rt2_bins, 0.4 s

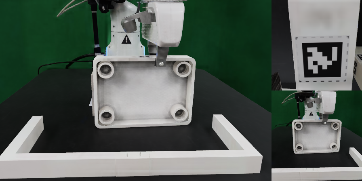R 481 22 145, 1 0 -100, -100 -1 -1, 59. Camera 1004 -89 232, -95 13 -28, 13 99 1

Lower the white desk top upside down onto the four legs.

0 129 128 128 128 127 128 76
